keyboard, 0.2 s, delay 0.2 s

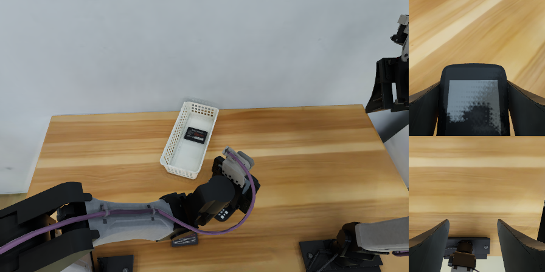R 419 419 349, -4 88 48, 100 0 8, 59. L 130 629 247, 68 32 66, 72 -15 -67, 75. Camera 742, 3 85 53, 100 -4 0

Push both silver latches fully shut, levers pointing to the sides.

L> f14 x41
